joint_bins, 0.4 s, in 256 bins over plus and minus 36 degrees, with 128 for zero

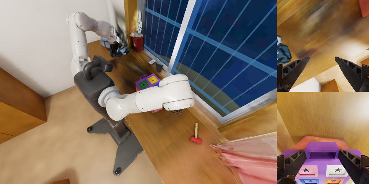R joints 60 -51 -104 -111 -111 3 -28, 357 -313 132, 16 25 -96, -96 27 -9, 76. L joints -60 -63 103 -87 -88 24 -52, 401 422 234, 0 1 -100, -70 -71 0, 82. Camera -110 -435 913, 41 40 -82, 70 -71 0

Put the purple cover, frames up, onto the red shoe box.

115 129 135 140 132 130 117 110 128 128 128 128 128 128 128 255
